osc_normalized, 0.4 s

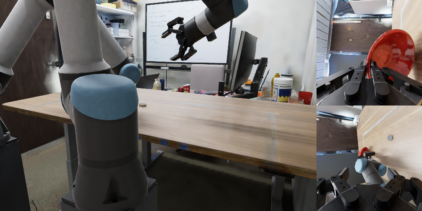R 475 -157 285, 19 87 -47, -9 -46 -89, 85. L 505 312 131, 34 93 13, 4 12 -99, 6. Camera -311 -517 287, 86 44 -25, 46 -89 0

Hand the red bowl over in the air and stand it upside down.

[0.000, 0.000, 0.000, 0.000, 0.000, 0.000, -1.00, -0.046, -0.126, -0.039, -0.136, 0.049, 0.001, 0.61]
